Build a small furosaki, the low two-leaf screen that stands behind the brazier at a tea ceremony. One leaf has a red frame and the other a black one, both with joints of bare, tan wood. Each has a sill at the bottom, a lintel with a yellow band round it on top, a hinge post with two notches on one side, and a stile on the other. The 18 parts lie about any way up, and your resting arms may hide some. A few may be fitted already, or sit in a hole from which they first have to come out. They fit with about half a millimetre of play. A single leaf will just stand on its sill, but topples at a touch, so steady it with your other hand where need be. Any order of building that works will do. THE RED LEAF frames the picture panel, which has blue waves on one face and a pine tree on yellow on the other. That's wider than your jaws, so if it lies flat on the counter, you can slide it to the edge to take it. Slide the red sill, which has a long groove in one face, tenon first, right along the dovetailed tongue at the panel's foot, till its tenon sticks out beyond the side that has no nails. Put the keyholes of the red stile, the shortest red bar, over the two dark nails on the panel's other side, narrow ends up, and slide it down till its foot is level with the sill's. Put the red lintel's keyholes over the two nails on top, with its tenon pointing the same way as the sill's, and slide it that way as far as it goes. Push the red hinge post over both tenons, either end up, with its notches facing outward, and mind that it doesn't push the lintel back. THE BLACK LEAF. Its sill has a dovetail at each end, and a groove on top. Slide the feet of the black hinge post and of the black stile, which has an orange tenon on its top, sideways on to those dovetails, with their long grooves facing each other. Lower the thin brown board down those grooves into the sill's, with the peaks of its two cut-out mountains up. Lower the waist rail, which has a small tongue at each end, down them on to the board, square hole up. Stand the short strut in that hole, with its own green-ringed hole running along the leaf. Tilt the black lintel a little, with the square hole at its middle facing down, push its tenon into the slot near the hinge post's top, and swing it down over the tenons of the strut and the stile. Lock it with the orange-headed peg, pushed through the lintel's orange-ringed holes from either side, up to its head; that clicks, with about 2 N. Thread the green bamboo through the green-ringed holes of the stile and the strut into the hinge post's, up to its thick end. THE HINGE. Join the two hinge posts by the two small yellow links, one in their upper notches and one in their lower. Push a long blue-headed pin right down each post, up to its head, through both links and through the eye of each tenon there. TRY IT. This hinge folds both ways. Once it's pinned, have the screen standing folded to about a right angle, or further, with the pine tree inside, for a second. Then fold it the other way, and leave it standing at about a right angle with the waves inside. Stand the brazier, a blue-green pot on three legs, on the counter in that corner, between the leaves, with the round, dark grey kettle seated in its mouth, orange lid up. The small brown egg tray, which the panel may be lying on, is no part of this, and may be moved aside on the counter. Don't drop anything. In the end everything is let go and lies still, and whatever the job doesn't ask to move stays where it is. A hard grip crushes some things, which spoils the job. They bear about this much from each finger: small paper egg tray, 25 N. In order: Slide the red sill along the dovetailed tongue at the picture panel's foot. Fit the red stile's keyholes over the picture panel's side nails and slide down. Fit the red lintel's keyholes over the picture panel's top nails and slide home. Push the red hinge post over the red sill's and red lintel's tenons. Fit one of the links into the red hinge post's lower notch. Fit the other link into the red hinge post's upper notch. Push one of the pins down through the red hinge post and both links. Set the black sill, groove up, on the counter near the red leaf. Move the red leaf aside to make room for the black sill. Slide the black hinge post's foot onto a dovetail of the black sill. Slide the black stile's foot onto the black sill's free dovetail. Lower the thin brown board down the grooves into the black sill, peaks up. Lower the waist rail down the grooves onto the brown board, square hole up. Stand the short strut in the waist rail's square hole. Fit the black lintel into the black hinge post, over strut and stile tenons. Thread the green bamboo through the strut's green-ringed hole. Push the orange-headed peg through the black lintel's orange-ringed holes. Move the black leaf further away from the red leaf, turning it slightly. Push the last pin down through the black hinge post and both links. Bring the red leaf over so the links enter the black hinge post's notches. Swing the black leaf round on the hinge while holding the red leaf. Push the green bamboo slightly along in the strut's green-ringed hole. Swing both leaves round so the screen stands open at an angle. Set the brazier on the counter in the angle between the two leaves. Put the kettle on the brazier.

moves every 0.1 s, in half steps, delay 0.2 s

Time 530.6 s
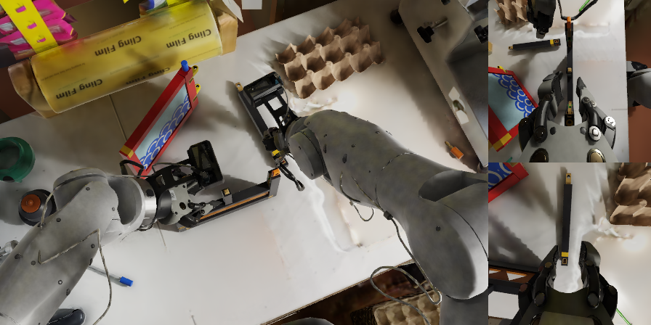C572 R520753351475586544587499549039e564641278 L490729312565571527536502407023e428647229

R489512502500502500500
R491512504500504500500
R491512504498504498500
R491512504498504498500
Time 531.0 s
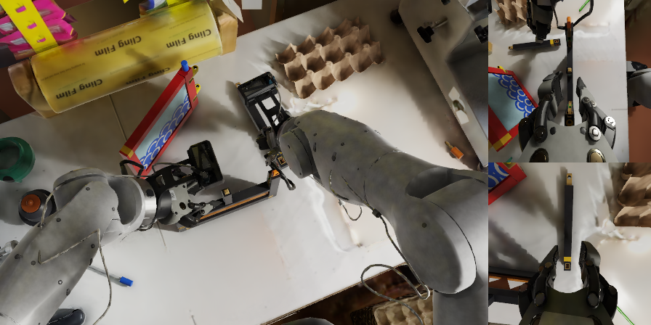C572 R517755352477587545588499547039e561643279 L490729312565571527536502407023e428647229

R493508503
R496506499
hold
hold
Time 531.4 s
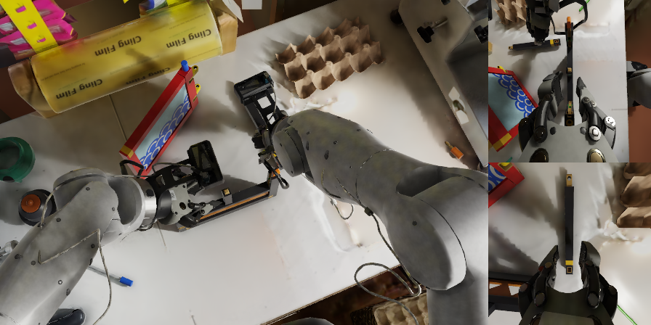C572 R516757353479587545589499545039e559645280 L490729312565571527536502407023e428647229

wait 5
R496514507
R493524513
R495528511
R498522510
R498514508
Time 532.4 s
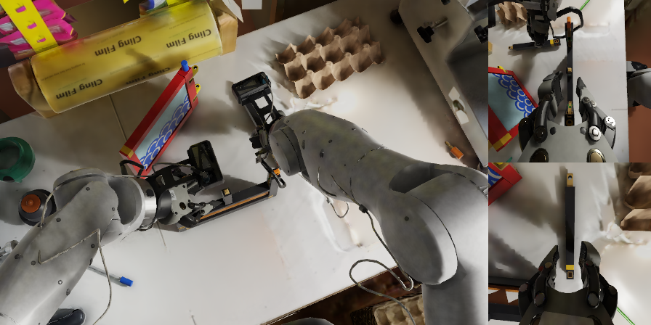C572 R515760355479587544589499545039e558647282 L490729312565571527536502407023e428647229

R498512508
R500512508
R501512506
R501512506
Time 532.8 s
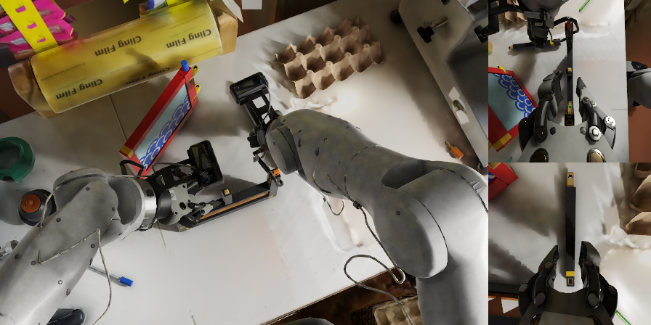C572 R514763356479587544589499545039e557650284 L490729312565571527536502407023e428647229

R498512508
R501510506
R501506504502500500467
R502502502502500500467
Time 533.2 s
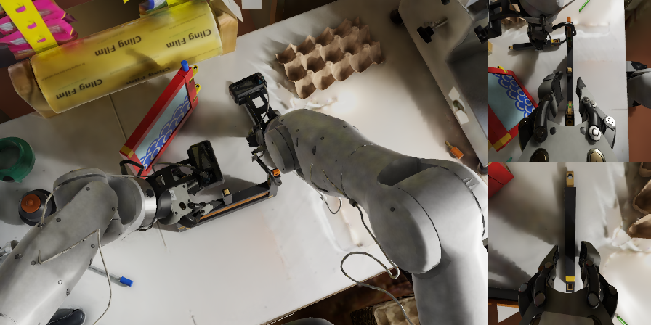C572 R513765357479587544589499545039e557652285 L490729312565571527536502407023e428647229

R504502501500500500479
R504502499498500500488
R504502499498500500488
R504502499500500500489
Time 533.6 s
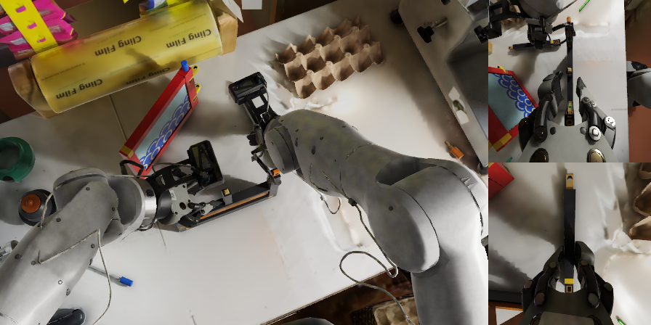C572 R513765358478587545589499545019e556652286 L490729312565571527536502407023e428647229

hold
hold
hold
hold
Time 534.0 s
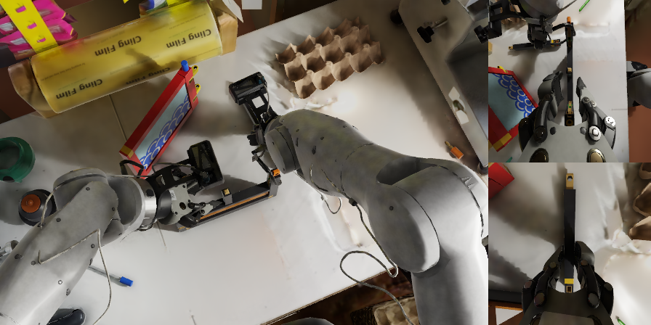C572 R513765358478587545589499545019e556652286 L490729312565571527536502407023e427647228

L471470492e492486480
L422416471e477462436
L411398466e474458421
L452438485e486478454
L491486496
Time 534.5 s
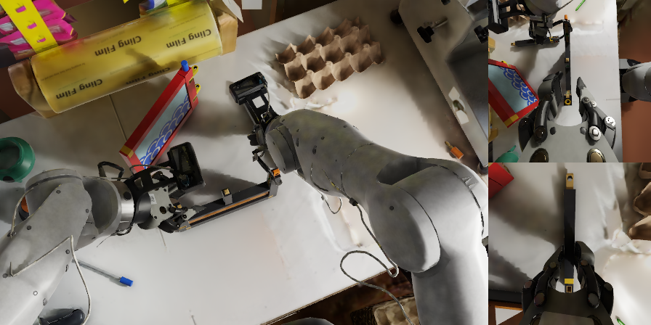C572 R513765358478587545589499545019e557652286 L481720308565571525536501407023e425644223

hold
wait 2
L462534487493500513500e498502500
L386590461481500539500e496502499
L363600453478498544500e496502499
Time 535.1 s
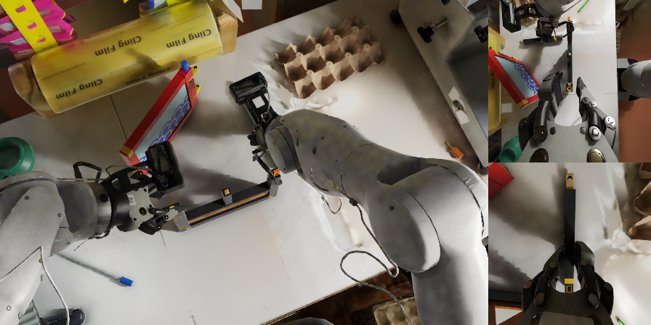C572 R513765358478587545589499545019e557652286 L476716306564573526536502407023e424641218

L423550477489498522500e498502500
L482510496
hold
hold
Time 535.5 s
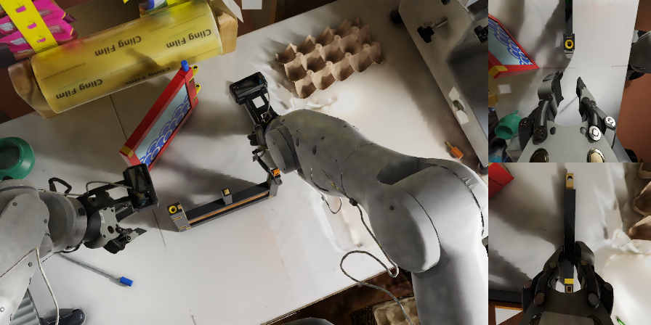C572 R513765358478587545589499545019e557652286 L458729300547587518536500407023e423641218

hold
L511520506e511500515
L533560516500498500500e537502545
L550594515e559506568
L540586505e553508559
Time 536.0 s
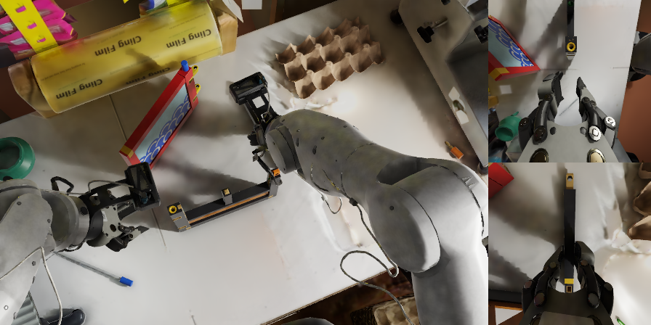C572 R513765358478587545589499545019e557652286 L460732301547586520537501407023e425642220

L517546498e525506528
L502514498
hold
hold
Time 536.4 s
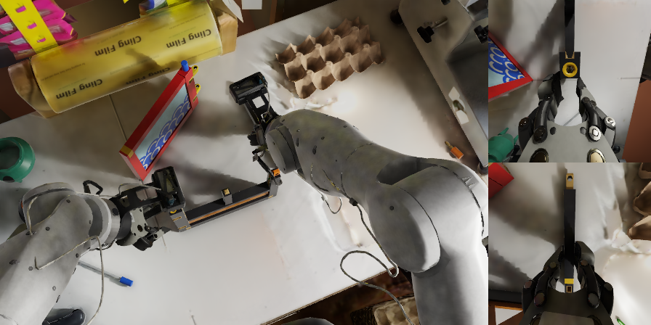C572 R513765358478587545589499545019e557652285 L466744303547586519537500407023e433642228

hold
R498470498500498500490
R497440495500494500490
R489426494502480500490
R486432489502470500490
R489442483502466498490
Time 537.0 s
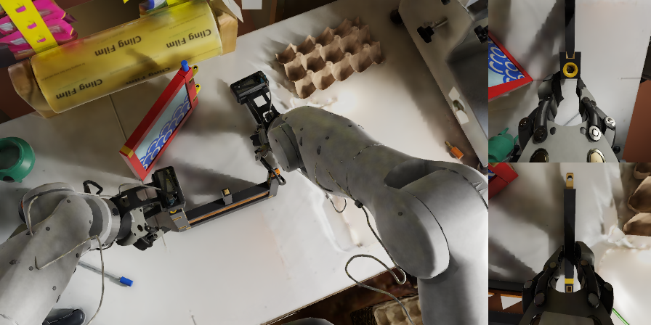C572 R514760355478588543587499549019e558648283 L466744303547586519537500407023e433643229

R487444485502466498490
R487446483500466500490e534476487
R489448483500464500490e536480487
R486448481502464502490
